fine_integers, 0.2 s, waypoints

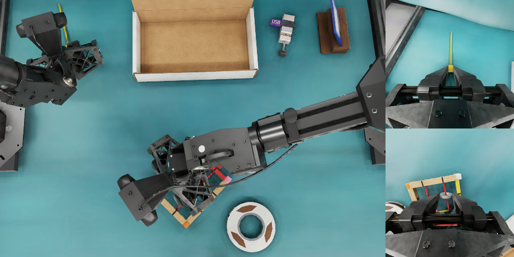R -124 44 38, -15 22 -96, 82 57 0, 31. L 187 284 17, 71 21 -67, 29 -96 0, 11. Camera -166 4 766, 21 0 -98, -2 -100 0
-12390,4352,3790,-13505,-25625,-1851,3086,18679,28441,1677,-27430,-4050,-12132,1094

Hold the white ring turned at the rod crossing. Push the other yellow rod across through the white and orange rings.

-12390,4351,3790,-13504,-25627,-1852,0,18679,28441,1676,-27435,-4043,-12138,0
